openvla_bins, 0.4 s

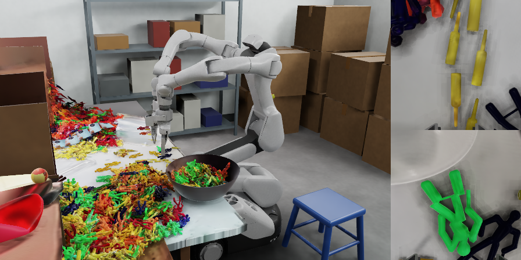R -200 65 2068, 0 96 26, 100 3 -8, 54. L -172 117 1936, -5 94 34, -6 -34 94, 23. Camera 833, 0 -94 -34

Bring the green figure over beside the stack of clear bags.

127 128 134 129 118 125 117 128 128 128 128 128 128 49
